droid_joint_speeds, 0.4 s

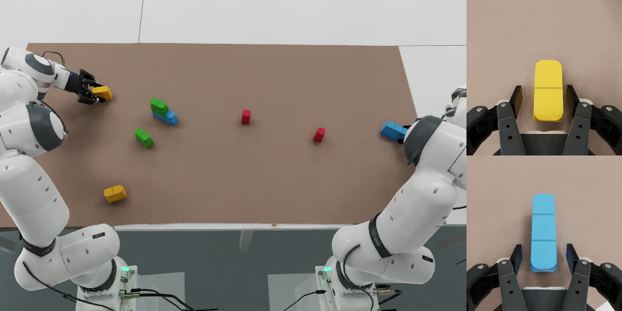R joints -17 17 -28 -123 54 114 -137, 472 -653 33, 33 56 -76, 86 -51 0, 61. L joints 18 33 -4 -96 -43 115 122, 657 485 23, 12 -64 -76, -98 -19 1, 60. Camera -180 0 1181, 44 -2 -90, -1 -100 2

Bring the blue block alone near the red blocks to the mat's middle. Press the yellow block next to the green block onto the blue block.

[0.01, 0.01, 0.00, 0.01, 0.01, 0.00, 0.00, 1.00, -0.01, 0.00, 0.01, 0.00, 0.00, 0.00, 0.00, 1.00]
